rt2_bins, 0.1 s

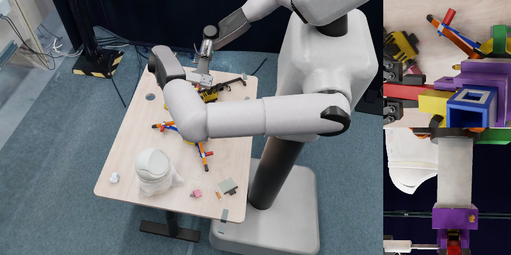R 354 -148 234, 3 96 -27, -100 3 0, 14. L 437 -110 240, -1 -40 -92, 2 92 -40, 12. Camera 214 696 1121, 11 -59 -80, -98 -19 0

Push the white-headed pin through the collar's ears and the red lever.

0 128 128 128 128 128 128 255 126 128 128 128 128 128 255
